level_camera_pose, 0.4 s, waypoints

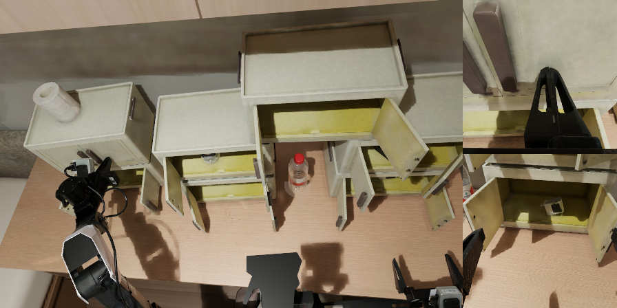R 318 850 140, -5 6 100, 100 -4 5, 111. L -515 796 453, 2 25 97, 100 1 -2, 0. Camera 1059, -14 87 48, 99 16 0
R580713285495506600600496505111 L371699363502525597600501498000

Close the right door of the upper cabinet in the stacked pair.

L371700364502525597600500498000
